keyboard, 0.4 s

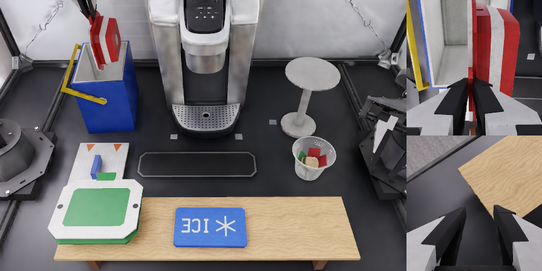R 294 453 347, -40 71 -57, -82 -1 57, 25. L -252 378 710, 2 100 2, 100 -3 8, 3. Camera 668, -1 74 68, 100 1 0

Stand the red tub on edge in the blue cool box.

L> f35 x3
